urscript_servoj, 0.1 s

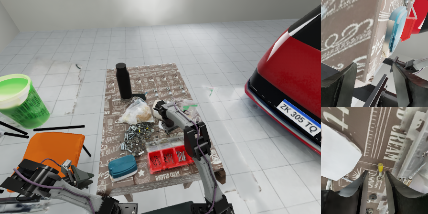R joints 27 140 121 -70 18 91, 437 -31 27, 15 -27 -95, -90 -43 -2, 25. L joints 75 133 71 -81 48 61, 150 385 18, 58 -71 -41, 26 -31 91, 54. Camera -92 46 867, 66 -3 -75, 0 -100 3
servoj([0.4634, 2.4487, 2.1136, -1.2194, 0.3140, 1.5927]) # right
rq_move(182) # right
servoj([1.3119, 2.3297, 1.2384, -1.4052, 0.8342, 1.0583]) # left
rq_move(96) # left

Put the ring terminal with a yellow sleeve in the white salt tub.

servoj([0.4449, 2.4172, 2.1067, -1.2335, 0.3135, 1.5721]) # right
rq_move(184) # right
rq_move(93) # left
